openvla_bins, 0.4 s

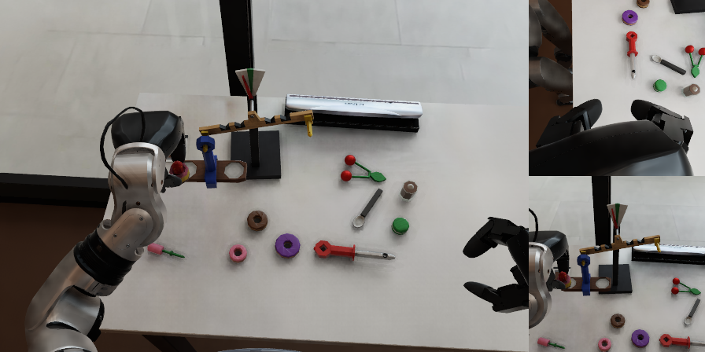R 274 123 600, -55 28 79, 15 -90 42, 33, tips -14 58 126, -15 100 124, -48 37 56. L -129 -10 665, 27 50 82, 8 -86 50, 24, tips 22 69 121, 25 101 127, 51 42 48. Camera 709, -1 -50 -86

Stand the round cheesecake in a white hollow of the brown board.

128 128 128 128 128 128 82 128 128 128 128 128 128 128 128 128 128 121 138 129 126 125 0 128 128 128 128 128 128 128 128 128
